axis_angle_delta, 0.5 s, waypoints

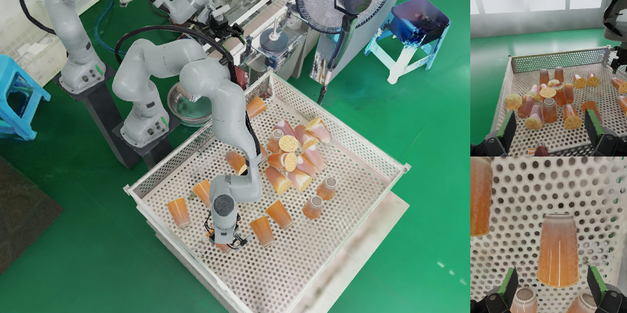R -161 -791 -76, 1 1 -100, -100 8 -1, 88. L 429 -340 206, -24 -95 -18, -97 24 0, 88. Camera -459 -1096 1399, 36 30 -88, 65 -76 0

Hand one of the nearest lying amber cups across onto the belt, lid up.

right position: -0.4 0.6 -1.7; rotation: 0.65 0.21 -0.73 2.1
left position: 0.0 0.0 0.0; gripper: 8.7
